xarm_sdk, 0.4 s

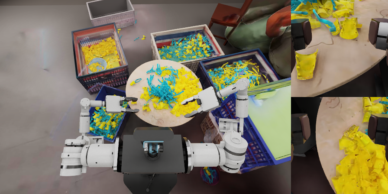R 387 -286 173, -5 64 -76, 100 8 0, 101. L 482 117 60, 13 -92 -37, -99 -14 -1, 101. Camera -102 27 1354, 46 1 -89, 0 -100 -1
right.set_servo_cartesian([386.9, -285.8, 172.8, 180.0, -40.3, 94.8])
right.set_gripper_position(848)
left.set_servo_cartesian([482.0, 117.0, 60.2, -179.2, -68.0, -82.9])
left.set_gripper_position(844)

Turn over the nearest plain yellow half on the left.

right.set_servo_cartesian([387.1, -285.7, 172.8, 179.9, -40.3, 94.9])
right.set_gripper_position(850)
left.set_servo_cartesian([466.9, 108.2, 62.5, -179.0, -67.3, -85.1])
left.set_gripper_position(842)
